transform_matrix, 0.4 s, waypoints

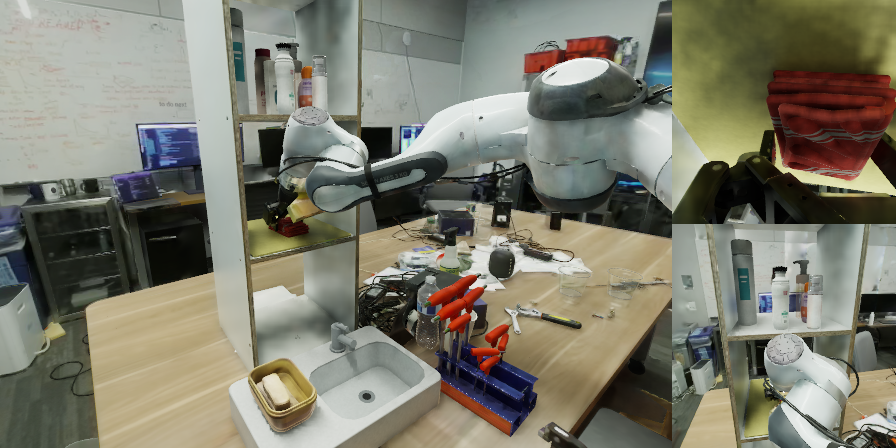R 869 37 340, 59 -13 -79, 2 99 -15, 68. Camera 73 432 596, 79 -55 -28, -57 -82 0
matrix: -0.804 0.021 0.594 0.869 -0.073 0.988 -0.135 0.037 -0.590 -0.152 -0.793 0.340; gripper: 0.068

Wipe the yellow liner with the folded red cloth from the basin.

matrix: -0.820 0.060 0.569 0.863 -0.040 0.986 -0.163 -0.011 -0.571 -0.156 -0.806 0.330; gripper: 0.027
